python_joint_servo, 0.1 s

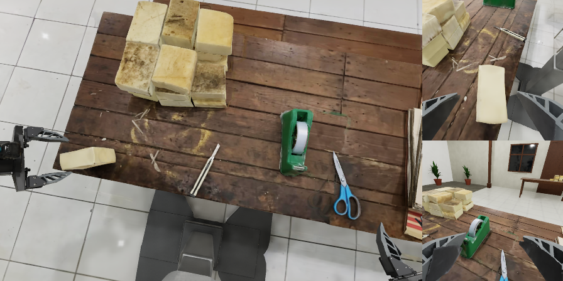R joints -130 -76 162 -126 32 26 71, 260 -396 254, 88 39 -26, 41 -91 3, 79. L joints 154 -28 -153 -104 -30 7 -80, 266 382 163, 26 -62 -74, -92 -39 -1, 79. Camera 247 -2 763, 22 4 -98, 19 -98 0
right.servo_j([-2.268, -1.319, 2.821, -2.192, 0.556, 0.459, 1.246])
right.gripper.move(0.079)
left.servo_j([2.689, -0.484, -2.672, -1.814, -0.530, 0.125, -1.401])
left.gripper.move(0.079)

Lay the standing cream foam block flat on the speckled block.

left.servo_j([2.742, -0.468, -2.600, -1.836, -0.547, 0.106, -1.283])
